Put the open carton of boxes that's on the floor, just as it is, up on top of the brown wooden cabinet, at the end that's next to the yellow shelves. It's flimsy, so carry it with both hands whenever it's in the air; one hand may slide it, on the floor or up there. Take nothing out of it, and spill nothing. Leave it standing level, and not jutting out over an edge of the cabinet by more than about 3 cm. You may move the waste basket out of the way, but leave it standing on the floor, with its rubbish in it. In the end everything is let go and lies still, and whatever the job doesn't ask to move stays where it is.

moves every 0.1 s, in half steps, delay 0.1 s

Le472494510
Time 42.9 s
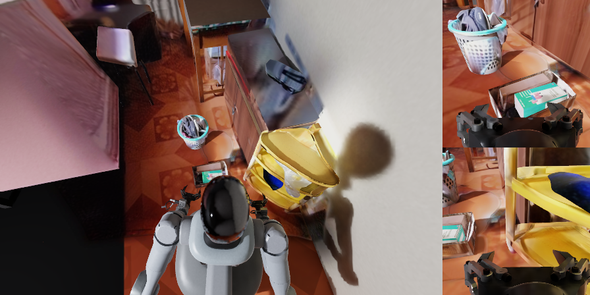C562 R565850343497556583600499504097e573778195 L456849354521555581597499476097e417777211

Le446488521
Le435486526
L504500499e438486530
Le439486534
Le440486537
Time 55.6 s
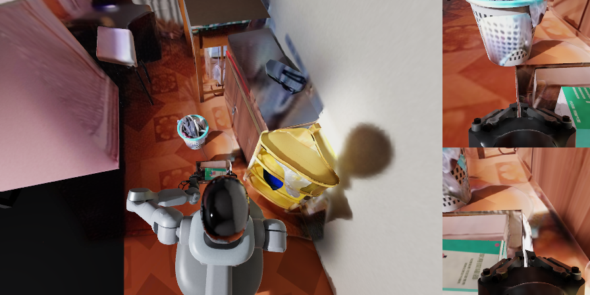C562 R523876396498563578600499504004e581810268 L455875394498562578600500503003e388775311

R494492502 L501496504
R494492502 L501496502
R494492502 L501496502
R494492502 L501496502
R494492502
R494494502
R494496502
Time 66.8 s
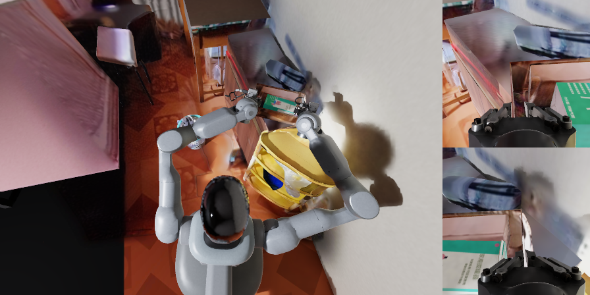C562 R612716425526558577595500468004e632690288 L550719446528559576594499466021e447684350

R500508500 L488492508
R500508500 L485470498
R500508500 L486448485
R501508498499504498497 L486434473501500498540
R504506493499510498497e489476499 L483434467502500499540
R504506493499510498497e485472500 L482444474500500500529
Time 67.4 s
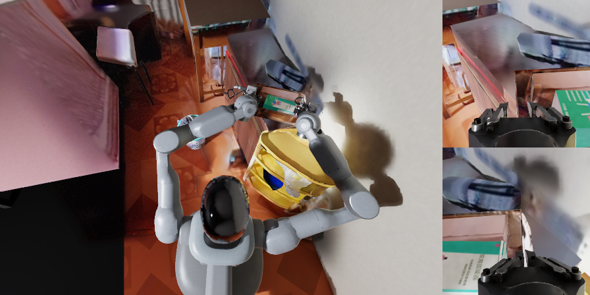C562 R612716425528558577594501465004e631689288 L546708442526558577595500468051e444680348

R508506492497514497497 L480446472500500500540
R509506489497518497497 L470448473500500500537
R510506491499518496497 L472448475502500499527
R510506493499512498497 L483466482502500499509e482500497
R510506493499514498497 L487474485e486504502
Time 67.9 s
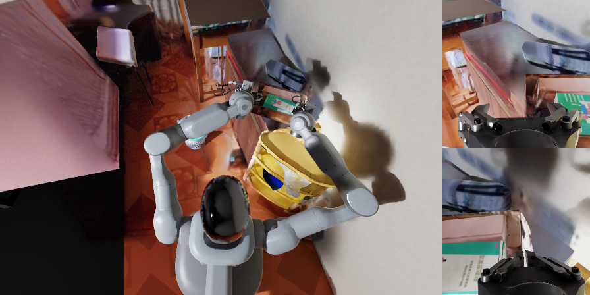C562 R613716423537558573589501454004e628684290 L539696435526558577595500468096e439675344

R512506490499518498497 L486478487
R510506491499516496497 L486476487
R509506493499514498497 L489480489
R507506494499512498497 L491484490
R507506494498510499497 L492486492
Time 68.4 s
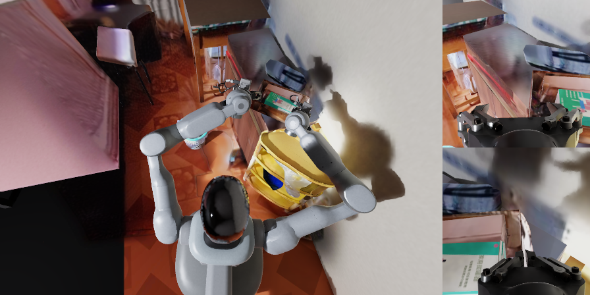C562 R614716421545558568583501445004e625681293 L536692433526558577595500468096e437675343

R507506496498508499497 L496488493
R508506492499518498497 L499492496
R509506487499530498497 L499496498
R505506488499530498497
R504506493499524498497
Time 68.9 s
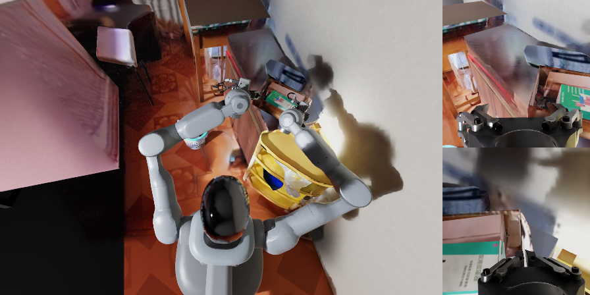C562 R614716419555558560573502432004e622678296 L536691432526558577595500468096e436674343

R505506496498514499497
R504506499498506499497
R506506498
R506506498
R506506498
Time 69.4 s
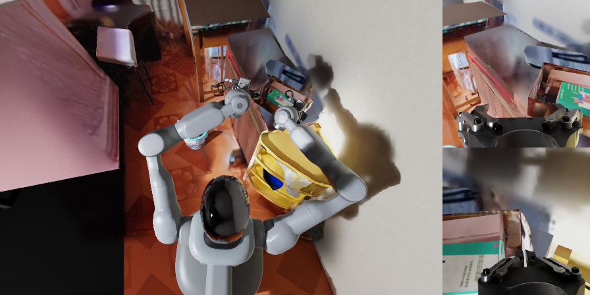C562 R614717419558559557570501428004e618676299 L536690432526558577595500468096e436674343

R506506498
R506506498
R506506498
R506506498
R506504498
R506506498
R506506498
R506506498
R506504498499502498514
R506504498499502498511
R506502498499502498509
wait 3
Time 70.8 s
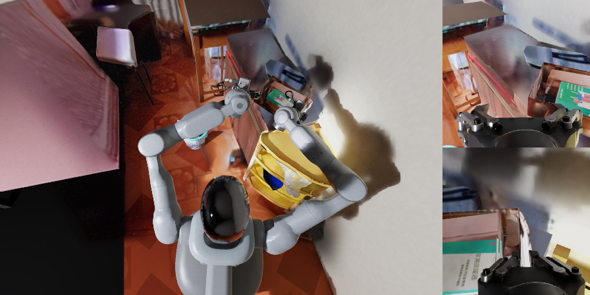C562 R615718418558559556569500428014e618676298 L536690432526558577595500468096e436674343

hold
R492476492
R483452484
R471418477505494496540
R463402471509488493540
R457410466512478490540
R457420464516470489540
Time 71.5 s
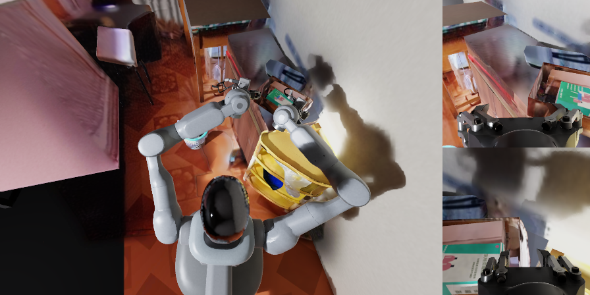C562 R607700411555553565577499436063e620674292 L536690432526558577595500468096e436674343

R464438467514472492540
R471448471513476494526
R485470483508486498511
R496484493
R499490498e496492493
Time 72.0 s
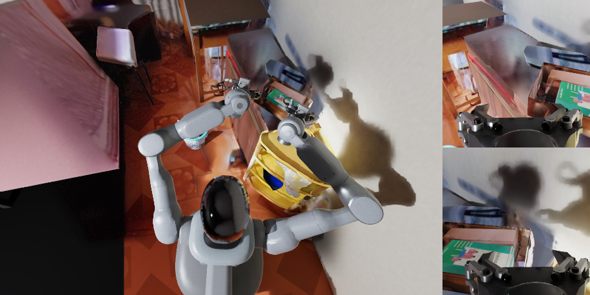C562 R602693407547547574584500447096e624676284 L536690432526558577595500468096e436674343

R498490499
R499488498
R498490501
R498492501
R500494500
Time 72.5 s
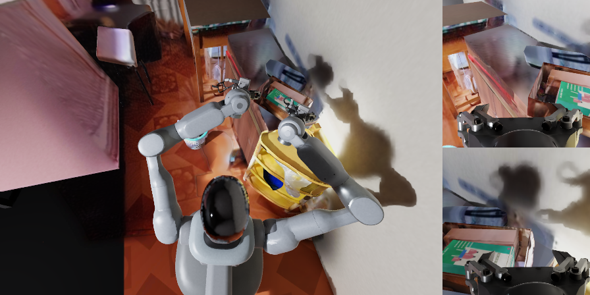C562 R602693407547547575585500447096e624675283 L536690432526558577595500468096e436674343

R500496500
hold
hold
hold
hold
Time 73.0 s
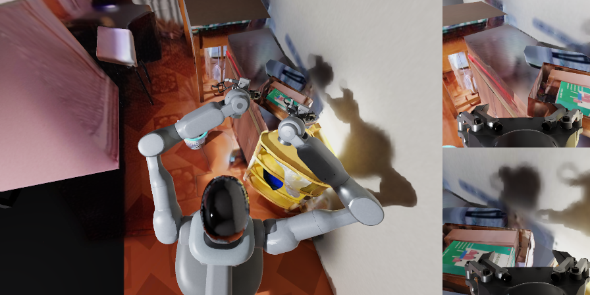C562 R602692407547547575585501447096e624675283 L536690432526558577595500468096e436674343

hold
hold
hold
hold
hold
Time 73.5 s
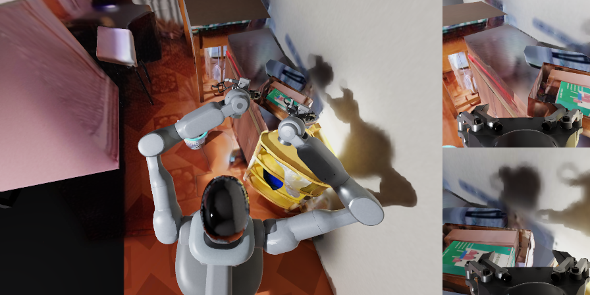C562 R602692407547547575585501447096e624675283 L536690432526558577595500468096e436674343

hold
hold
hold
hold
hold
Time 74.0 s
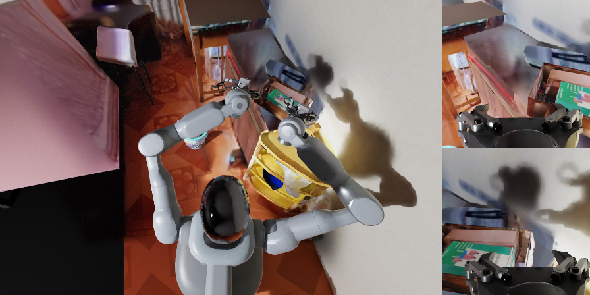C562 R602692407547547575585501447096e624675283 L536690432526558577595500468096e436674343

done
